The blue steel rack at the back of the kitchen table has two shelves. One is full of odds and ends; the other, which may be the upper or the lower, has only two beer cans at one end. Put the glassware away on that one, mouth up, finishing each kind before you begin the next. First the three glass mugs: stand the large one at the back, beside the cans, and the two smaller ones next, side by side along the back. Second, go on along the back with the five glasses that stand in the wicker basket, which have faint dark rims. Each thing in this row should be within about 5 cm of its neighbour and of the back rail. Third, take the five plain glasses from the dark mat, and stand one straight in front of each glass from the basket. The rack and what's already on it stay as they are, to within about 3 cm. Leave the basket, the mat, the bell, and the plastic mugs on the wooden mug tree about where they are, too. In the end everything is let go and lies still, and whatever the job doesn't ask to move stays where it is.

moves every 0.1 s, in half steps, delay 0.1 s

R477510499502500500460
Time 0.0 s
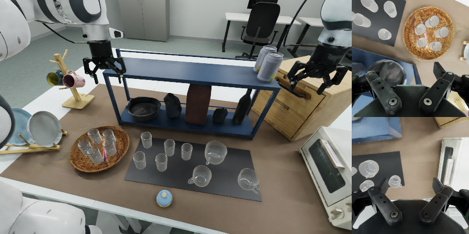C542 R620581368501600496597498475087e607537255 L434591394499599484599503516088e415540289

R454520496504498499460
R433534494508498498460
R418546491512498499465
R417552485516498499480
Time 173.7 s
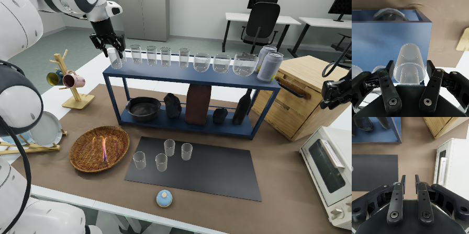C542 R623577346504597526599500485021e605539213 L433576432503597523599500486065e416542301

L502476424500496500500
L512492414498494500500
L530516410496488501500
L542536409496486501500
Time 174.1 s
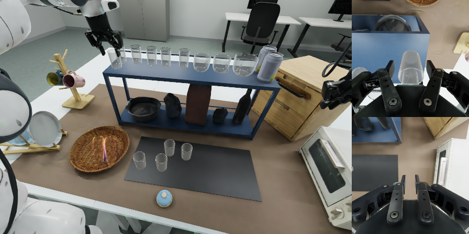C542 R623577346504597526599500485021e605539213 L433572424502597522599500489065e416541295

L551550413496484501500
L556558418496484501500
L556564429500486500500
L558566438502488500500
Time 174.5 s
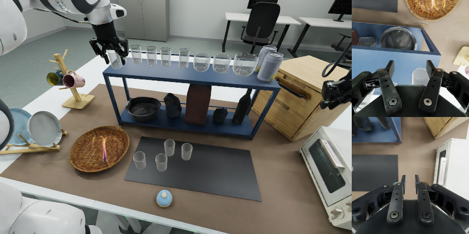C542 R623577346504597526599500485021e605539213 L442579413500599517600500498065e416539287

L558568445504492499500
L557570449504494499500
L557570453
L556570455
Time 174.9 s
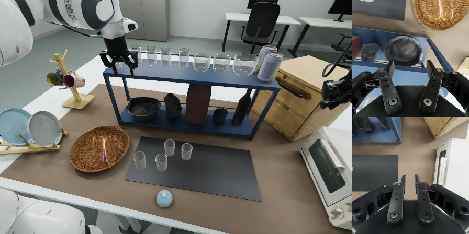C542 R623577346504597526599500485021e605539213 L451588406499599515600501501065e417539282

L557572459506502499500
L557572459506504499500
L557572461508506498500
L558572463508508498500
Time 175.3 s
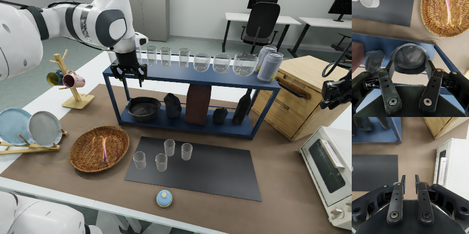C542 R623577346504597526599500485021e605539213 L460599401498599514600502500065e417539279

L557572461507508496500
L557572459509508496500
L556570457509508496500
L556570455511508496500
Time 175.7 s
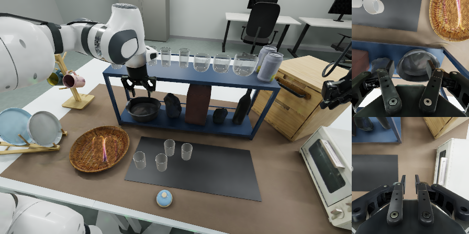C542 R623577346504597526599500485021e605539213 L469610396499599515600502496065e418539277

L555568453511510496500
L553566452513510495500
L550566448515510495500
L548566447515510495500
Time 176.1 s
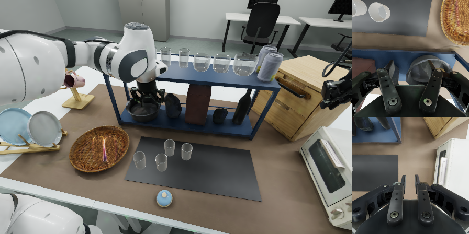C542 R623577346504597526599500485021e605539213 L478620391500598518600502491065e418539275

L546564445517510494500
L546564445517510494500
L544562446519510494500
L544562446519510494500
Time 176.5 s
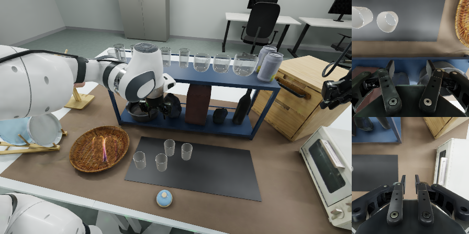C542 R623577346504597526599500485021e605539213 L487631383503597523599501485065e419539272

L540560447519508494500
L537556451518508496500
L526542460516506497500
L522532469513504495500
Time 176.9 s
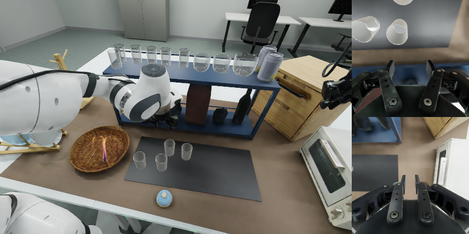C542 R623577346504597526599500485021e605539213 L493640377504596527598502481065e419539271

L517526476511502496500
L516522478511502494500
L514520481509502494500
L511514485509502494500
